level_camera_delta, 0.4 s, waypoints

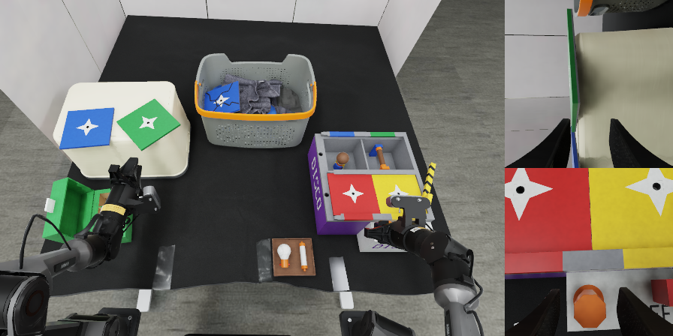R 353 704 237, 1 86 51, 100 1 -3, 41. L -285 654 378, 9 12 99, -1 99 -12, 28. Camera 857, 2 87 50, 100 -2 0

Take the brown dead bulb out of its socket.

R500488496500500499503 L500501500500500500501
